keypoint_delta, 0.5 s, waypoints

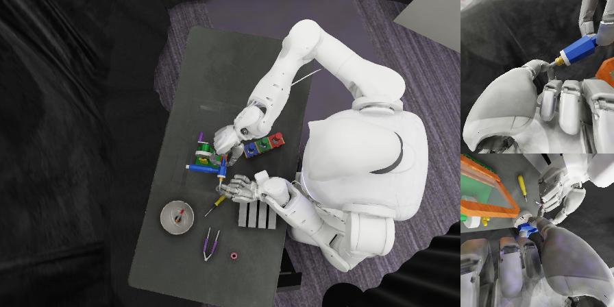R -27 1214 212, -8 85 -53, 98 -1 -17, 13, tips -46 -78 195, -46 -99 193, -28 -72 101, -7 -73 95, 13 -82 86. L -36 1212 128, -82 -49 29, -48 87 10, 3, tips -41 83 188, -42 94 188, -26 75 101, -7 77 96, 12 80 85. Camera 1402, 0 98 21, 100 0 0

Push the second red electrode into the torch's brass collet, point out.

R499500498515500500490501505t500500500i500501500m500500500 L500500504504496504499504505t499499501i500500500m500500500
